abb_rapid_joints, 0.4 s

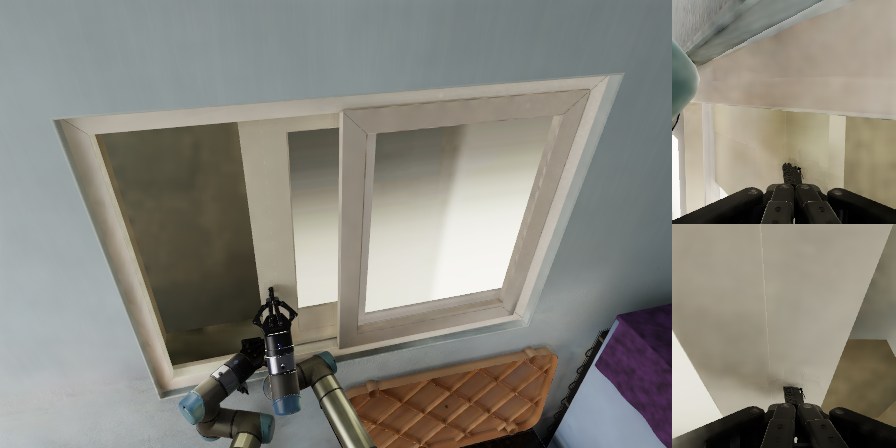R joints 106 -39 29 -215 -102 -10, 786 -17 874, 74 0 68, 0 100 0, 1. L joints 67 -56 65 -190 -120 1, 788 -10 680, 61 -79 1, 79 61 1, 0. Camera -128 26 1750, 79 -20 -58, -24 -97 0
T_ROB_R: MoveAbsJ [105.6,-38.6,28.9,-214.6,-102.0,-10.0], vmax, fine, tool0;
T_ROB_R: g_MoveTo 0.7;
T_ROB_L: MoveAbsJ [67.1,-56.0,65.4,-190.3,-120.1,0.7], vmax, fine, tool0;
T_ROB_L: g_MoveTo 0.0;

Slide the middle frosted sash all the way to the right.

T_ROB_R: MoveAbsJ [106.6,-36.9,26.4,-213.4,-102.8,-10.8], vmax, fine, tool0;
T_ROB_R: g_MoveTo 0.0;
T_ROB_L: MoveAbsJ [68.4,-56.3,66.2,-190.5,-121.0,0.7], vmax, fine, tool0;
